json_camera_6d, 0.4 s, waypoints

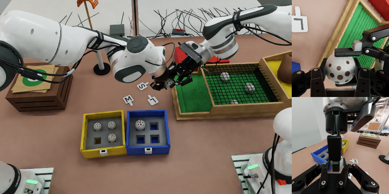R 108 -68 893, -76 65 3, -55 -67 50, 49. L 112 -63 900, 41 31 86, 73 -68 -10, 49. Camera 869, 0 -60 -80
{"right": {"position": [0.108, -0.068, 0.893], "rotation": [-0.348, -0.367, -0.863, -0.549, -0.666, 0.505], "gripper": 0.049}, "left": {"position": [0.112, -0.063, 0.900], "rotation": [-0.550, -0.668, 0.501, 0.728, -0.678, -0.103], "gripper": 0.049}}

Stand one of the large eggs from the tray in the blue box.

{"right": {"position": [0.108, -0.068, 0.893], "rotation": [-0.348, -0.369, -0.862, -0.545, -0.668, 0.507], "gripper": 0.063}, "left": {"position": [0.111, -0.063, 0.899], "rotation": [-0.550, -0.667, 0.503, 0.729, -0.677, -0.101], "gripper": 0.048}}
